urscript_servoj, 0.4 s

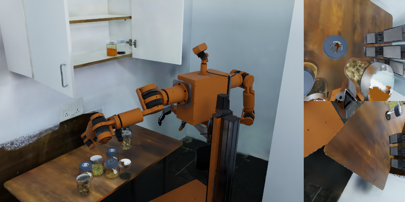R joints 95 -72 -124 -93 127 21 -109, 344 -52 165, -14 10 -98, -99 -5 14, 114, tips -129 -30 147, -223 -160 112, -204 -195 107, -176 -221 95. L joints 37 14 11 -80 -15 -75 -40, 345 435 199, -18 6 -98, 87 -45 -19, 54, tips -129 53 135, -171 139 123, -118 141 128, -90 163 116. Torso joints 631. Base. Head 28 33. Camera -1214 1283 1128, 77 -54 -34, -58 -82 0
servoj([1.6594, -1.2629, -2.1555, -1.6205, 2.2143, 0.3752, -1.9065]) # right
rq_move(0) # right
set_thumb([-0.129, -0.030, 0.147]) # right
set_index([-0.223, -0.160, 0.112]) # right
set_middle([-0.204, -0.195, 0.107]) # right
set_ring([-0.176, -0.221, 0.095]) # right
servoj([0.6504, 0.2374, 0.2001, -1.4011, -0.2691, -1.3058, -0.7020]) # left
rq_move(142) # left
set_thumb([-0.129, 0.053, 0.135]) # left
set_index([-0.171, 0.139, 0.123]) # left
set_middle([-0.118, 0.141, 0.128]) # left
set_ring([-0.090, 0.163, 0.116]) # left
set_torso([0.631])
set_base([0.000, 0.000, 0.0000])
set_head([0.4877, 0.5748])

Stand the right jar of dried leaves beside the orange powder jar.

set_middle([-0.205, -0.196, 0.107]) # right
set_ring([-0.175, -0.220, 0.096]) # right
servoj([0.5915, 0.2347, 0.1140, -1.6171, -0.3126, -1.0021, -0.7738]) # left
rq_move(146) # left
set_thumb([-0.130, 0.052, 0.135]) # left
set_middle([-0.118, 0.142, 0.128]) # left
set_base([0.000, 0.000, 0.0010])
set_head([0.4853, 0.5741])
